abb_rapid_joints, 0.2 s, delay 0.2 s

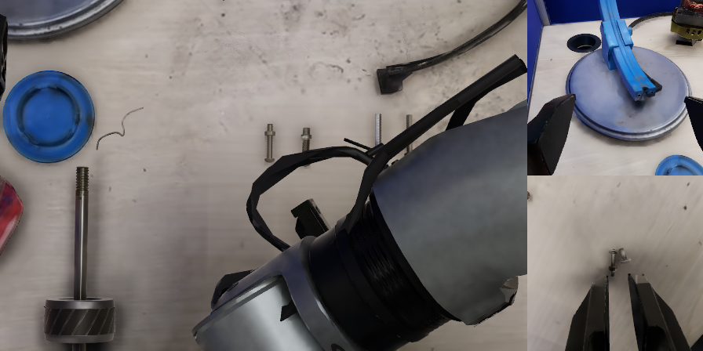R joints -103 -9 97 -23 -101 -81 8, 140 -30 28, 10 -18 -98, -84 -54 1, 12. L joints -3 8 32 -31 -1 37 -43, 286 224 92, 93 -21 -31, -22 -98 2, 82. Camera 172 -2 694, 5 4 -100, 5 -100 -4
T_ROB_R: MoveAbsJ [-103.1,-9.2,97.1,-22.5,-100.6,-80.8,7.6], vmax, fine, tool0;
T_ROB_R: g_MoveTo 12.4;
T_ROB_L: MoveAbsJ [-2.7,7.7,31.6,-30.7,-1.2,37.0,-42.7], vmax, fine, tool0;
T_ROB_L: g_MoveTo 81.8;

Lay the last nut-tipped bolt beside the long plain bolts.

T_ROB_R: MoveAbsJ [-103.0,-8.8,98.1,-20.9,-101.2,-79.9,7.3], vmax, fine, tool0;
T_ROB_R: g_MoveTo 12.6;
